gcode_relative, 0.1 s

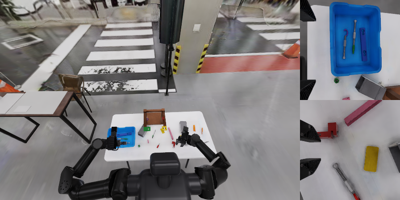R 392 -233 77, 5 5 -100, -42 -91 -6, 33. L 347 352 274, 35 0 -94, 0 -100 1, 104. Camera -84 47 1376, 65 1 -76, -2 -100 -3

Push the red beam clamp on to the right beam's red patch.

T1 G91 G1 X0.5 Y6.5 Z-2.8 A-0.5 B0.5 C0.3 S32.2
